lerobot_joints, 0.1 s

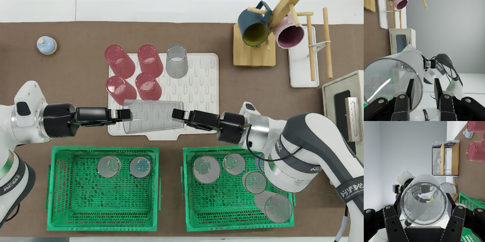R joints -16 0 35 -128 112 115 -44, 529 -9 303, 23 97 1, 0 1 -100, 68. L joints -27 -5 15 -126 -93 103 32, 523 100 346, 8 -99 -7, 0 -7 100, 32. Camera 453 -16 879, 11 -2 -99, -1 -100 2
{"right_j1.pos": -15.9, "right_j2.pos": 0.5, "right_j3.pos": 35.3, "right_j4.pos": -128.1, "right_j5.pos": 112.4, "right_j6.pos": 114.6, "right_j7.pos": -43.7, "right_grip.pos": 78, "left_j1.pos": -27.3, "left_j2.pos": -4.9, "left_j3.pos": 15.2, "left_j4.pos": -126.0, "left_j5.pos": -92.5, "left_j6.pos": 103.1, "left_j7.pos": 31.5, "left_grip.pos": 36}

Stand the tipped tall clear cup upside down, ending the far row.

{"right_j1.pos": -16.0, "right_j2.pos": 0.5, "right_j3.pos": 35.1, "right_j4.pos": -126.6, "right_j5.pos": 109.1, "right_j6.pos": 116.4, "right_j7.pos": -41.5, "right_grip.pos": 33, "left_j1.pos": -24.8, "left_j2.pos": -5.8, "left_j3.pos": 18.2, "left_j4.pos": -127.4, "left_j5.pos": -88.9, "left_j6.pos": 98.8, "left_j7.pos": 31.6, "left_grip.pos": 36}
